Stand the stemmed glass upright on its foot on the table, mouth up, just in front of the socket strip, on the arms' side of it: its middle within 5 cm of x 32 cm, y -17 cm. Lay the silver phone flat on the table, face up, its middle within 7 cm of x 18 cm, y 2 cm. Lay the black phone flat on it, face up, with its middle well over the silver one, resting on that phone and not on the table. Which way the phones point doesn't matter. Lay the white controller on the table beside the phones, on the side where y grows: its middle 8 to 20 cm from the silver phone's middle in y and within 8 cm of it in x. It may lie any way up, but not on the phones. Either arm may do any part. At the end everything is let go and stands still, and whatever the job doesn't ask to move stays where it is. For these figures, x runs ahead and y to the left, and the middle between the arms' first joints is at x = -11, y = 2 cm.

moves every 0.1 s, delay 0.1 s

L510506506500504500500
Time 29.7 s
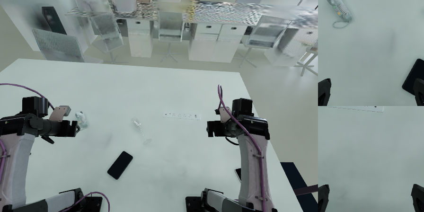C550 R574648336498589546600501503090 L399647335500589546600501498090

L521512512499507499500
L539522523497508498500
L551529531495506496500
L557535537492496495500
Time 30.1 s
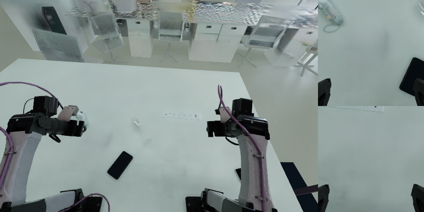C550 R574648336498589546600501503090 L410653340506590543599500487090

L558536539491487495500
L557535540491479496500
L556530541493474498500
L555526542497470499500
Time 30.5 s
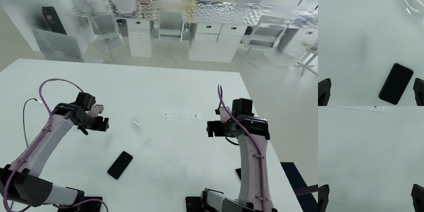C550 R574648336498589546600501503090 L429666350507595531600495492090

L555526541498468500500
L553528538499466502500
L552530538500465503500
L548534534500465504500
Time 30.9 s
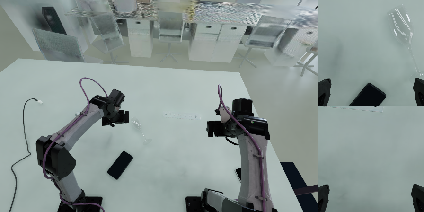C550 R574648336498589546600501503090 L452677367499596529598495521090

L545537531500466505500
L535539525500472505500
L526539521499479505500
L510535511498485505500
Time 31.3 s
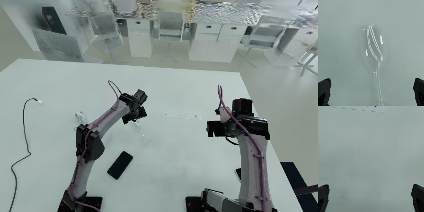C550 R574648336498589546600501503090 L468689379492595529591495542090

L501530507498490505500
L494519499497494505500
L494509498498496505500
L495504498499497504500
